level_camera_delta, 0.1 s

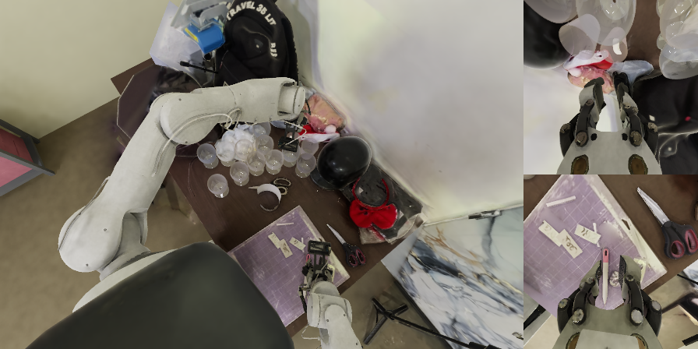R 188 926 -10, 6 87 50, 99 -1 -12, 29. L 126 827 486, 24 95 20, -94 17 30, 21. Camera 997, 0 95 33, 100 0 0

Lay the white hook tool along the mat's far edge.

R488500499500499500499 L500500500500500500501
